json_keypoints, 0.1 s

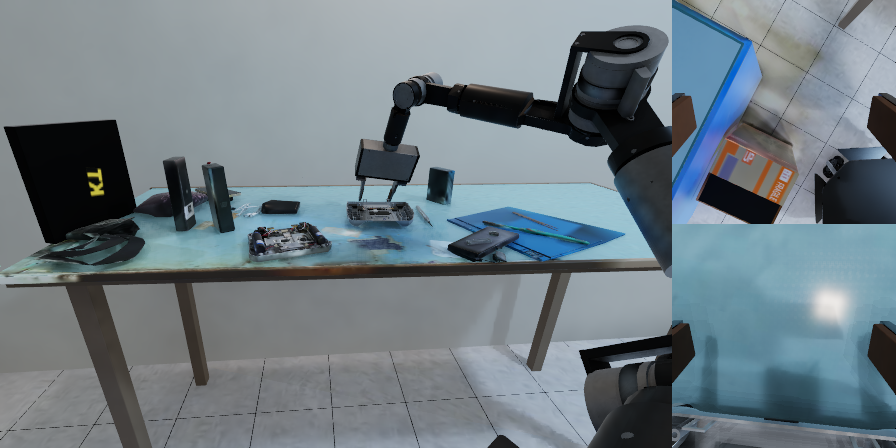R 733 -617 35, 42 -14 -90, -56 -82 -13, 73. L 538 428 217, 31 -2 -95, -4 -100 1, 74. Base. Head -36 22. Camera 110 -26 291, 75 -55 -37, -59 -81 0
{"right": {"points": [682.3, -600.5, 142.7, 758.5, -579.0, 41.2, 706.5, -655.6, 28.9]}, "left": {"points": [500.7, 430.7, 331.4, 536.4, 381.1, 217.9, 539.8, 475.1, 216.9]}, "base": [0.0, 0.0, 0.000], "head": [-0.626, 0.382]}

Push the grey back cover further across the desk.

{"right": {"points": [676.3, -595.5, 133.2, 752.6, -573.9, 31.6, 700.4, -650.8, 19.3]}, "left": {"points": [500.8, 430.6, 331.2, 536.4, 381.0, 217.7, 539.9, 475.0, 216.7]}, "head": [-0.624, 0.381]}
